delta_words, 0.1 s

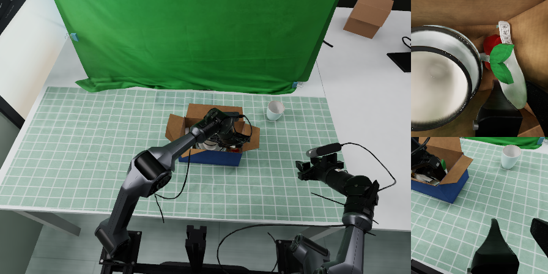R 348 738 356, -22 71 67, 96 2 29, 47. L 132 842 475, 34 94 11, 93 -31 -20, 36. Camera 938, 2 85 52, 100 -3 0

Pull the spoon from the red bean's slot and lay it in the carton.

R right 0 close 1 L right 0 tipaway 0 close 5
